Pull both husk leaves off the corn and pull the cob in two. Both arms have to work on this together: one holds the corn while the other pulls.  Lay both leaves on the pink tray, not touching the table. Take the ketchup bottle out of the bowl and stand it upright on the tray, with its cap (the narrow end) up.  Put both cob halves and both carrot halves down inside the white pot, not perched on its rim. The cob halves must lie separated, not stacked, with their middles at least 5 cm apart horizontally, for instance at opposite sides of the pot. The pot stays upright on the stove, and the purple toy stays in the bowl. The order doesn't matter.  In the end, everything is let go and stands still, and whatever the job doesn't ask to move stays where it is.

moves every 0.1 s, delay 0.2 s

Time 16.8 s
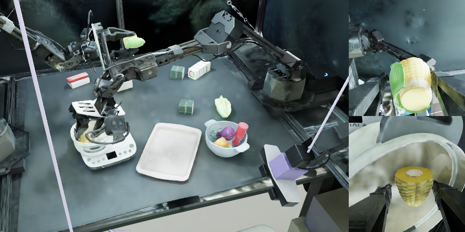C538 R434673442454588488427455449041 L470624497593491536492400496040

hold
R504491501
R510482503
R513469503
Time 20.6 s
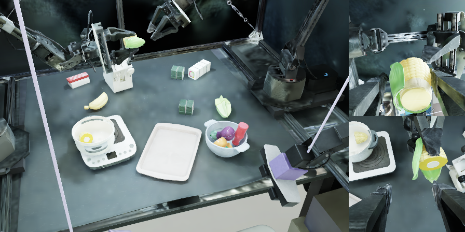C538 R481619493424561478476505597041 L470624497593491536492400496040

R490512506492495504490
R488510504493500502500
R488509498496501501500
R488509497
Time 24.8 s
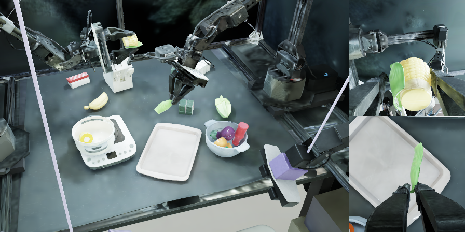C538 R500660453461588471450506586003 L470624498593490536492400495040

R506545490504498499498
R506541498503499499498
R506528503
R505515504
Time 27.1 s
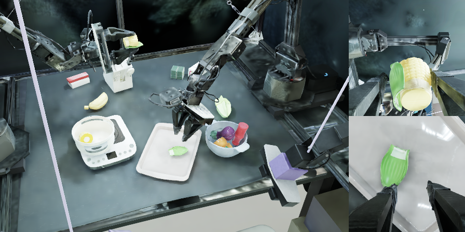C538 R504678447466591476446502584029 L470624497593491536492400495040

R507461516498501501500 L500500500521498507490
R498444530495503505500 L500500500527497508490
R488439542493506508500 L500500501528496509490
R482440548493508509500 L500501502528496509490
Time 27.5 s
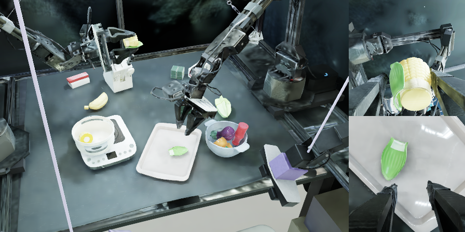C538 R506669451465590474445502584029 L470624497593490536499404474040

R481440549493508510500 L500502501527497509490
R482442548493507511500 L499502501527497508490
R481440547493507513500 L499501501528497508490
R476443549493508513500 L499500502528496508490
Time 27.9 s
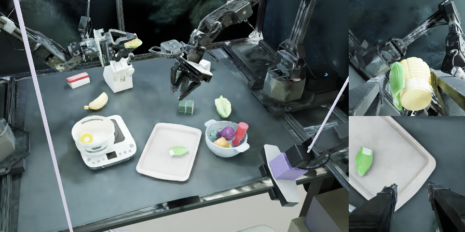C538 R500652466455584472451503587029 L470624497593488536511417445040

R472444551493508513500 L499500503528496509490
R466451554493508513500 L499502503528496509490
R462455556492508513500 L498501503528496509490
R460460557492508514500 L498501504528496508490
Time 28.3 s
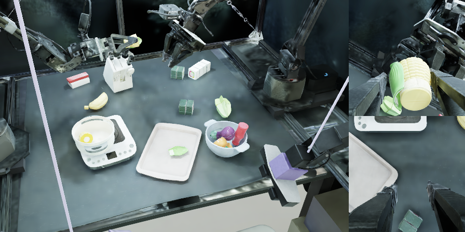C538 R491634486440574471458502591029 L471624497593486534523449417040

R458464558492507515500 L497500505527496508490
R472476537494505510500 L498501505517497505490
R486485517496503505500 L498500505506498502490
R494491501 L498500505
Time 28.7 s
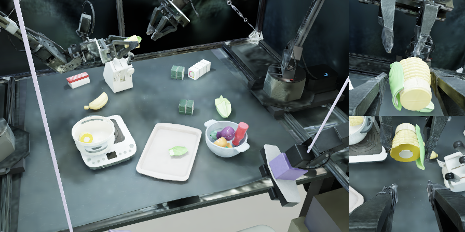C538 R478623506427562471465502594029 L470624496593485532529481406040

R495492500 L498499505
R496493500 L498499505
R496493500 L498500505
R497496501 L498499504
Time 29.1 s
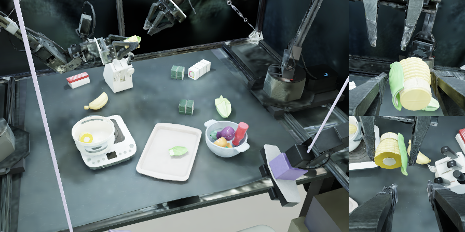C538 R478622506427561471465503594029 L470624496593485532530482406040

R498498501 L499499503
hold
hold
hold
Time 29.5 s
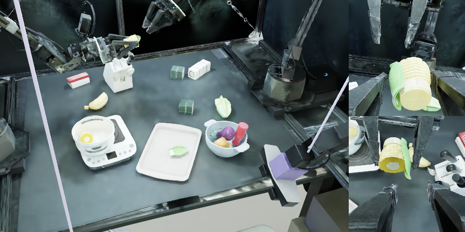C538 R477621506426560470465503594029 L470624497593485533531482407040

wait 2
R498506499501500503493
R496513498501499506493
R494518496500500504495
R492519495
R490517493
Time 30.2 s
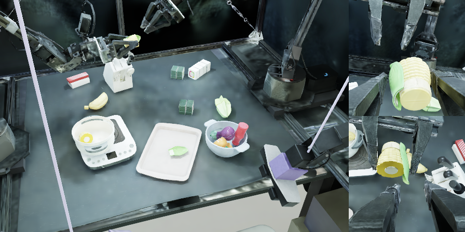C538 R474622506422556471464499593023 L470624497593485533531482407040

R489517491
R493510492
R497504494
R500500495
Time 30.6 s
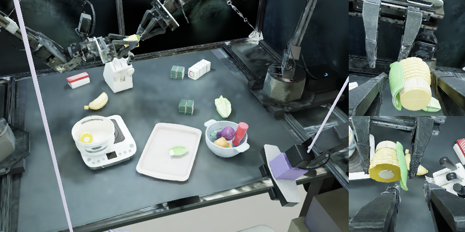C538 R471627505423556471465500594022 L470624498593485533531482407040

R500499497
R500499496
R500499496
R500500498
hold
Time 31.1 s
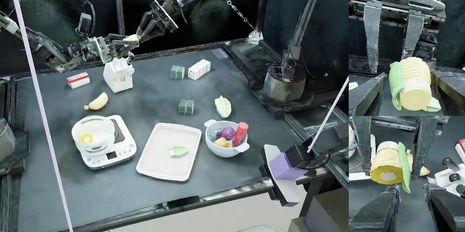C538 R471628504423556470464500593022 L470624498593485533531482407040

hold
hold
R500500500500500501478
R500500500500500501478
R501500500500500500491
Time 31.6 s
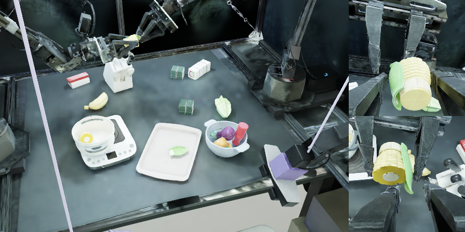C538 R470627503423556470464500593010 L470624498593485533531482407040

hold
hold
R501502501
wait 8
L500500499501500500519
L500501499500500500519
L500500499500500500516
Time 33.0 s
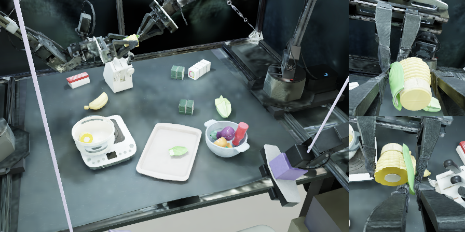C538 R470627503423556470464500593004 L470624498593485534531482407041

hold
R500498499
hold
hold
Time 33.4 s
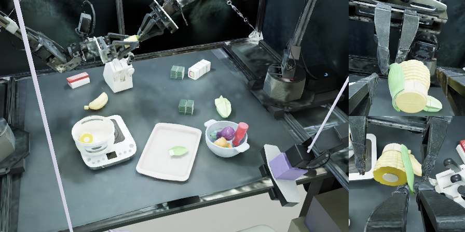C538 R471628504423556470464500593004 L470624498593485534531482407058

L499500500522497508500
L499500499544494515500
L498499499555492519500
L497499499557492520500
L497499499557492521500
L496498499556492521500
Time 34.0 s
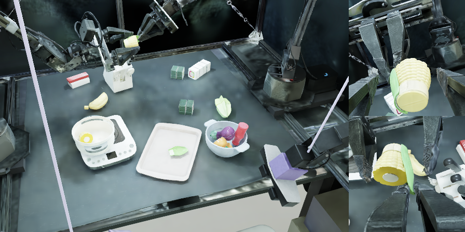C538 R471628504423556470464500593004 L470624497594486532535548419058

L496498499556492520500
L496498500556492520500
L496498500534495512500
L497499500512497505500
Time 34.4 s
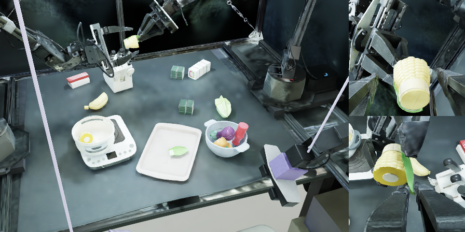C538 R471628504423556470464500593004 L470624496594488531519596480058

L497499501
L498499500
L498498500
L498498500
